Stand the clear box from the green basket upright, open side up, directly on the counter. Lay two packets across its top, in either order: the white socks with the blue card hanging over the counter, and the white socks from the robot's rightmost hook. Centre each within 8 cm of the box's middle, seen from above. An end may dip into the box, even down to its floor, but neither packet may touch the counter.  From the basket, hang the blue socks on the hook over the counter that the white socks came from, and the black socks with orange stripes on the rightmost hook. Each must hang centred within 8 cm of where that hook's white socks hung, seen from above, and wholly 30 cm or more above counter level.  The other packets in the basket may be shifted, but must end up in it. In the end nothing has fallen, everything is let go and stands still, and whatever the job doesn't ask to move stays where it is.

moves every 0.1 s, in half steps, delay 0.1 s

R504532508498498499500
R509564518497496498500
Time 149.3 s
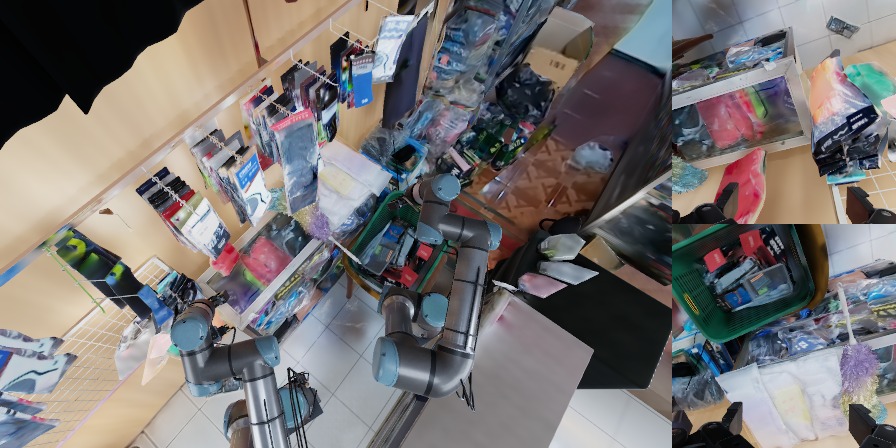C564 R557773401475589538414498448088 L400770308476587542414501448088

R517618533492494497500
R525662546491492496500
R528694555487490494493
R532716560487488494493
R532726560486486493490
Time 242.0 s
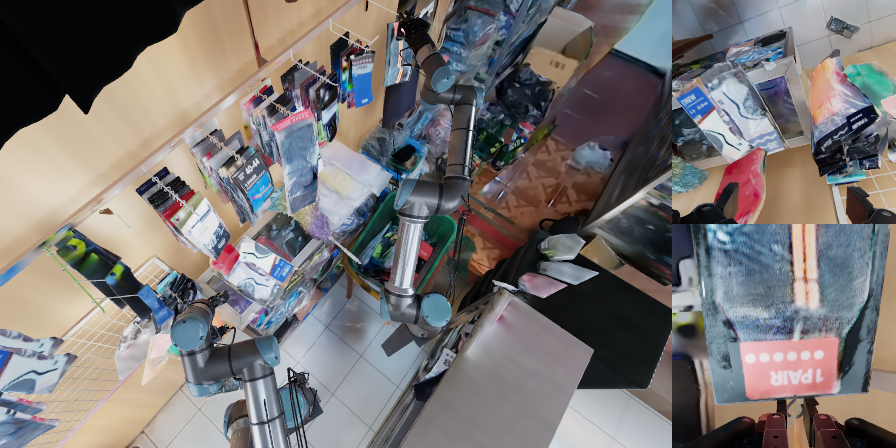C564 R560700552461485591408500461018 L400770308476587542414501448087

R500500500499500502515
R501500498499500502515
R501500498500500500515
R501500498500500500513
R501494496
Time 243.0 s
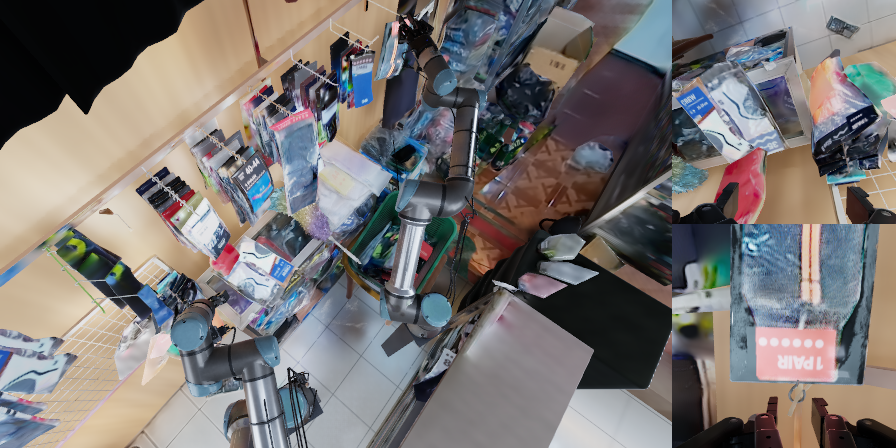C564 R562700547461486591408499461032 L400770308476587542414501448087

R547500387
R534502417
R522502445
R513502470
R507502486
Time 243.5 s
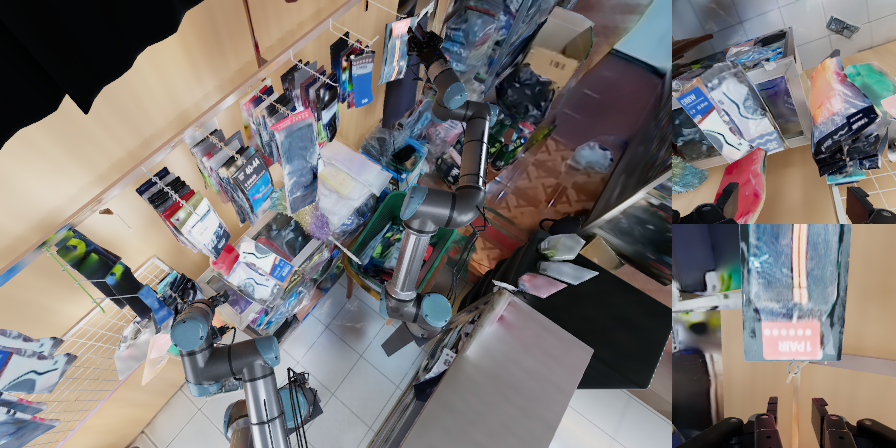C564 R568700533461486591408499461032 L400770308476587542414501448087

R504500493
hold
hold
hold
hold
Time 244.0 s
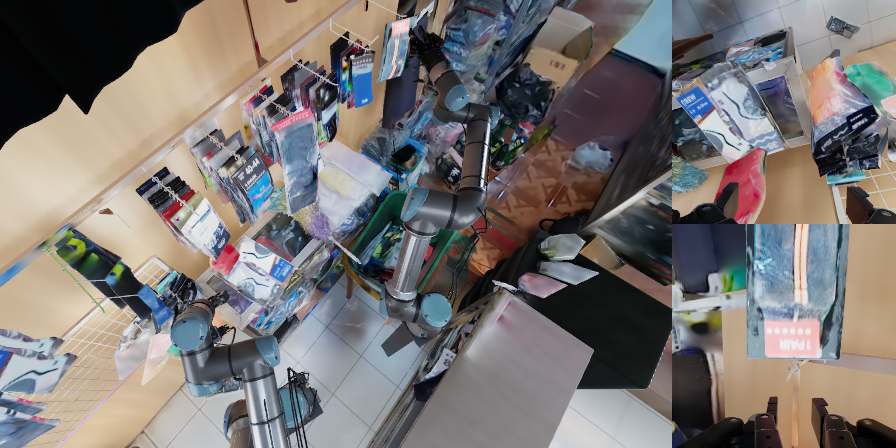C564 R569700531461486591408499461032 L400770308476587542414501448087

hold
hold
R498502503
R498504503
R499504502
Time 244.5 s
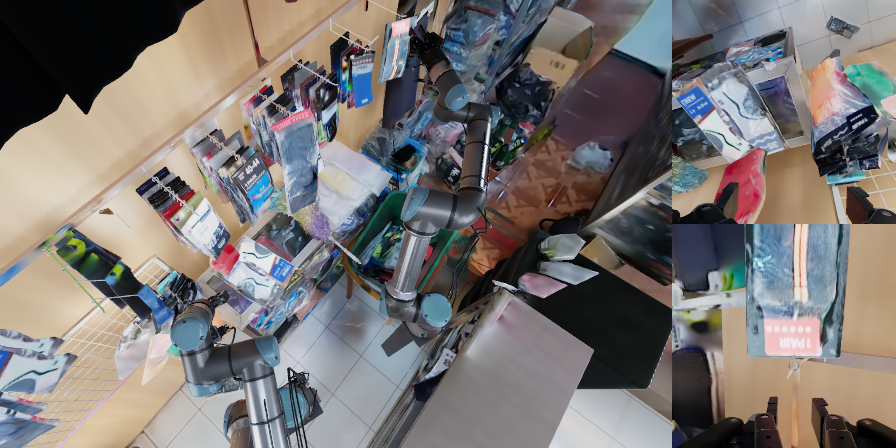C564 R569699531461485591408500461032 L400770308476587542414501448087

hold
hold
hold
hold
hold
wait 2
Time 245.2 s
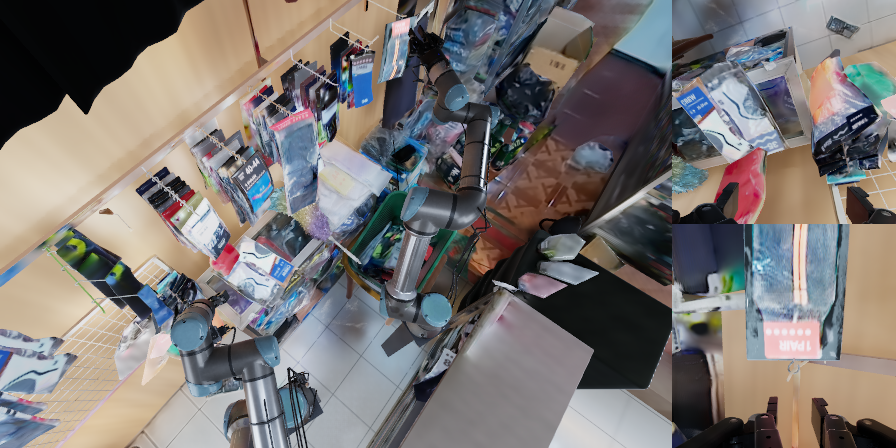C564 R569700531461486591408499461032 L400770308476587542414501448087

hold
hold
hold
hold
hold
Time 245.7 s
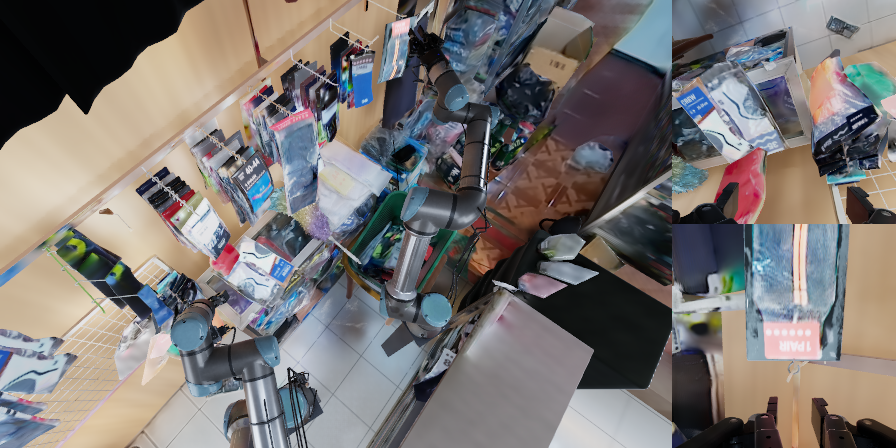C564 R569700531461486591408499461032 L400770308476587542414501448087

hold
hold
hold
hold
hold
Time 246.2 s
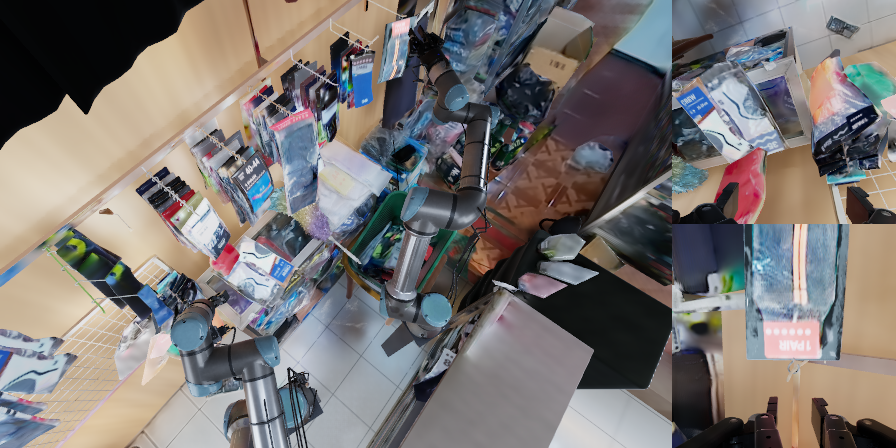C564 R569700531461486591408499461032 L400770308476587542414501448087

done
